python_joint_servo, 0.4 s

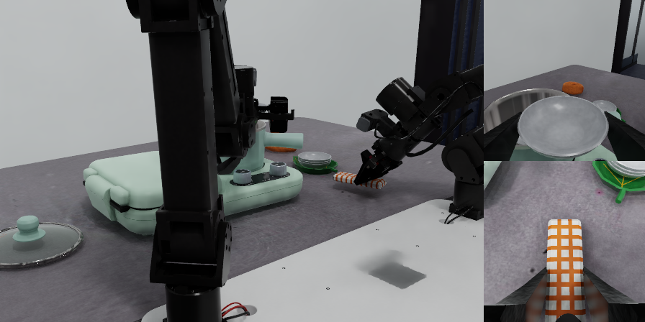R joints 14 38 11 -23 0 0, 204 -254 31, 61 15 -78, 25 -97 0, 33. L joints -49 87 27 60 -4 2, 285 -9 191, 69 -72 -2, -72 -69 0, 77. Camera -440 593 361, 75 -61 -27, -63 -78 0
right.servo_j([0.249, 0.660, 0.194, -0.402, -0.002, -0.008])
right.gripper.move(0.033)
left.servo_j([-0.860, 1.516, 0.474, 1.048, -0.069, 0.033])
left.gripper.move(0.077)

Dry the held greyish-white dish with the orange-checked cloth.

right.servo_j([0.241, 0.694, 0.142, -0.303, -0.004, -0.019])
right.gripper.move(0.021)
left.servo_j([-0.861, 1.516, 0.474, 1.051, -0.069, 0.033])
left.gripper.move(0.065)
